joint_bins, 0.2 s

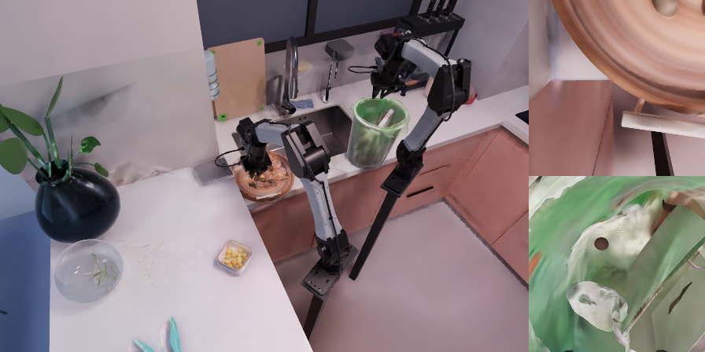R joints -30 81 78 -76 0 18, 236 -387 196, 17 -10 -98, -74 -67 -6, 29. L joints -15 123 92 -52 -2 12, 423 140 33, 14 0 -99, -46 -89 -7, 24. Camera -139 727 969, 43 -49 -76, -75 -66 0

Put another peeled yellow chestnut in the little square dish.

128 128 128 128 128 128 75 116 163 169 120 130 132 62
